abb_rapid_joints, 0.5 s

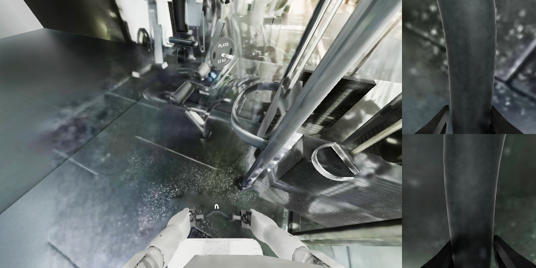R joints -4 -19 48 43 33 -16 26, 298 -220 59, 8 2 -100, 99 -14 7, 37. L joints 3 14 -43 -43 -41 16 28, 306 146 64, 9 -7 -99, -99 -8 -8, 37. Torso joints -564. Base. Camera 158 63 1213, 63 1 -78, 0 -100 -2
T_ROB_R: MoveAbsJ [-4.1,-19.4,47.5,43.2,33.2,-16.4,25.9], vmax, fine, tool0;
T_ROB_R: g_MoveTo 36.9;
T_ROB_L: MoveAbsJ [3.3,13.5,-43.5,-43.2,-41.4,15.9,27.8], vmax, fine, tool0;
T_ROB_L: g_MoveTo 36.6;
Set_torso [-563.6];
Set_base [0.0,0.0,0.0];

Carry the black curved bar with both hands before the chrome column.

T_ROB_R: MoveAbsJ [-1.7,-23.7,47.6,53.0,33.2,-19.8,28.8], vmax, fine, tool0;
T_ROB_R: g_MoveTo 0.0;
T_ROB_L: MoveAbsJ [0.4,17.2,-43.5,-53.0,-41.3,19.6,31.2], vmax, fine, tool0;
T_ROB_L: g_MoveTo 0.0;
Set_base [0.1,-0.2,0.0];
